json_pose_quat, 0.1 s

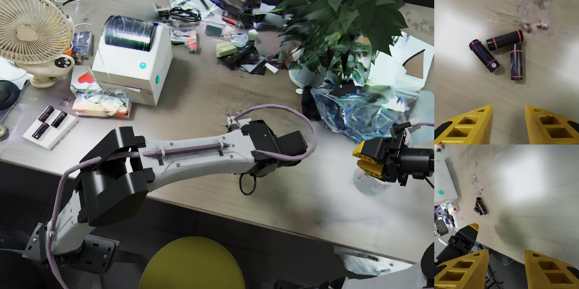R 331 -330 154, 23 67 -71, -24 -67 -71, 33. L 305 -50 71, 43 15 -89, 40 -92 4, 29. Camera 24 -7 698, 43 3 -90, 20 -98 7
{"right": {"position": [0.331, -0.330, 0.154], "rotation": [0.377, -0.911, 0.158, -0.059], "gripper": 0.033}, "left": {"position": [0.305, -0.050, 0.071], "rotation": [0.031, -0.950, -0.203, -0.233], "gripper": 0.029}}

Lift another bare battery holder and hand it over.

{"right": {"rotation": [0.376, -0.911, 0.158, -0.059], "gripper": 0.034}, "left": {"position": [0.310, -0.061, 0.071], "rotation": [0.023, -0.946, -0.205, -0.249], "gripper": 0.030}}
